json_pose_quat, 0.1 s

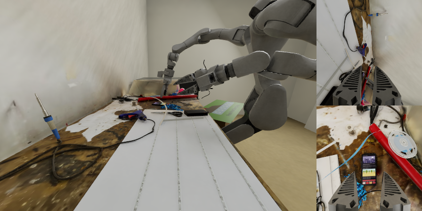R 595 -165 93, 24 2 -97, 8 -100 0, 100. L 349 241 225, 90 -25 -37, 38 0 93, 46. Camera 176 886 327, 39 -88 -28, -91 -41 -1
{"right": {"position": [0.595, -0.165, 0.093], "rotation": [0.006, -0.992, -0.040, -0.123], "gripper": 0.100}, "left": {"position": [0.349, 0.241, 0.225], "rotation": [0.464, 0.631, 0.535, 0.318], "gripper": 0.046}}

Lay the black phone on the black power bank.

{"right": {"position": [0.600, -0.163, 0.064], "rotation": [0.008, -0.992, -0.044, -0.121], "gripper": 0.101}, "left": {"gripper": 0.045}}
